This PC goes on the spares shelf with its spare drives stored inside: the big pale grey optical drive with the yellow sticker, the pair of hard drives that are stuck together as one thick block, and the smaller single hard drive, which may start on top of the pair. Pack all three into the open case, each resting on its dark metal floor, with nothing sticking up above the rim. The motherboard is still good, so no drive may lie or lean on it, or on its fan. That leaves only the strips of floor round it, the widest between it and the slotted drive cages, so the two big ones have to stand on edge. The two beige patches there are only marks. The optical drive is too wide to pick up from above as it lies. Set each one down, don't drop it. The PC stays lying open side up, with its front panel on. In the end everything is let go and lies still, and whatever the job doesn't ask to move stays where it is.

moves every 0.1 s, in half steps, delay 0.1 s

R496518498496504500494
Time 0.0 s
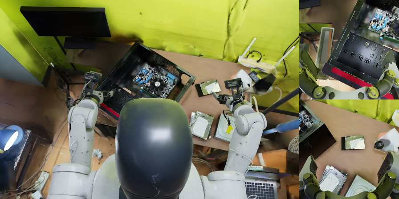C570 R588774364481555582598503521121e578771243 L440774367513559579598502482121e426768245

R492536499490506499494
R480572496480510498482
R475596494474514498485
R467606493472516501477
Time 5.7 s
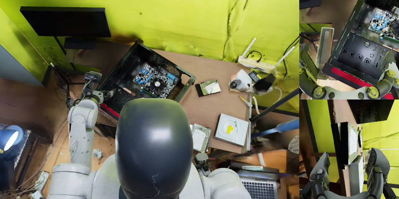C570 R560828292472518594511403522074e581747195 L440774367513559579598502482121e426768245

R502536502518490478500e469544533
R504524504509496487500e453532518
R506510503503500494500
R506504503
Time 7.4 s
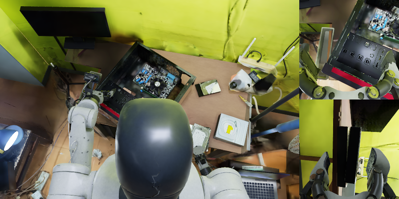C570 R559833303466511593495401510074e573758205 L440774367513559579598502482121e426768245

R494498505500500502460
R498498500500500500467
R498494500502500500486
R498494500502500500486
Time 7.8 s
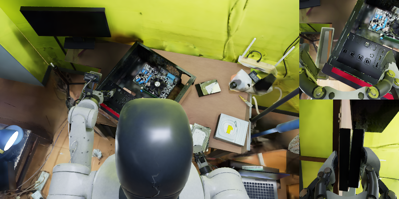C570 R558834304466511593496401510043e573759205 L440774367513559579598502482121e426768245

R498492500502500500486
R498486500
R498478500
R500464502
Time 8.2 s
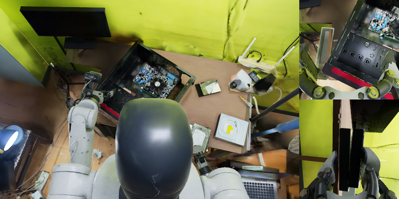C570 R558833304466512593496401511043e573758204 L440774367513559579598502482121e426768245

R500454504
R500454502
R500458502
R500472502
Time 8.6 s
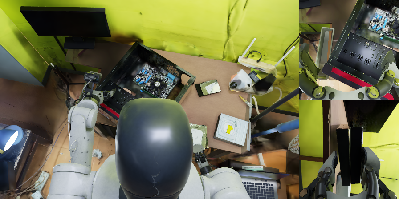C570 R558827304466512593496401512043e574755200 L440774367513559579598502482121e426768245

R500484504
R500490504
R500490504
R500490504
R500490504
R500490504
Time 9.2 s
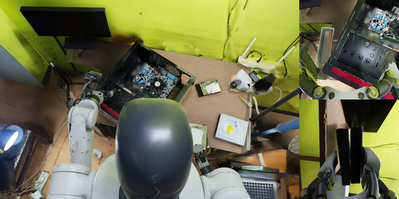C570 R558825304466511593496401511043e574754199 L440774367513559579598502482121e426768245

R500494502
hold
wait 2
R512484499494494499490
R524468498490488499490
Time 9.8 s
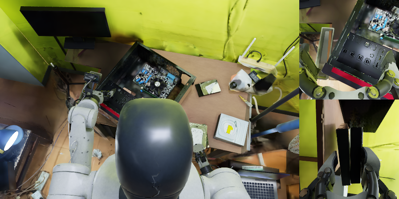C570 R558824304465512593496401511043e576752199 L440774367513559579598502482121e426768245

R544432502482478496490
R557410505471470493490
R541386528473474494490
R517384551476480496490e600416515
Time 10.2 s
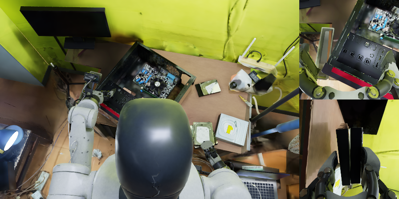C570 R567811306453528584492404527043e591740195 L440774367513559579598502482121e426768245

R490386565478486500490e579442527
R481394574480490500490
R473394579484494501490
R474394585484498499490
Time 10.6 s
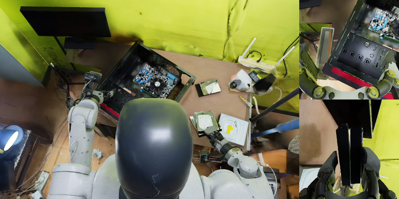C570 R566790319447542574490411544043e606730201 L440774367513559579598502482121e426768245

R472392589486498499490
R472390591488496501490
R468394593484498501490
R462396596484500499490
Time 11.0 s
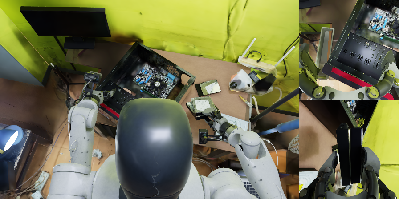C570 R560769337447554565493420560043e617731221 L440774367513559579598502482121e426768245

R443410598482502500490e572430678
R435426600478506500490e543446689
R428460593469512495490e481528690
R403466603464518499490e431574711
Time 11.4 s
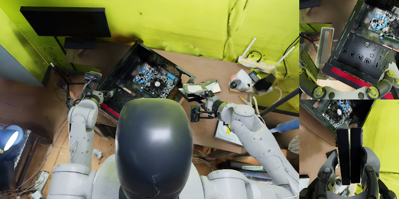C570 R551759351448561560497429570043e623730246 L440774367513559579598502482121e426768245

R359474603462518503490e398574730
R326490598460514502490e373556736
R311504583462512501490e359530714
R319514567468512503490e359508669
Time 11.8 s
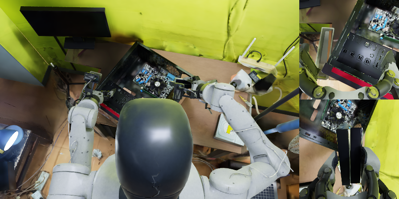C570 R534761366456574551513449585043e610740275 L440774367513559579598502482121e426768245

R350524554472512505490
R374532552472514505490
R376534551472516505490
R374532550472516505490e376462569
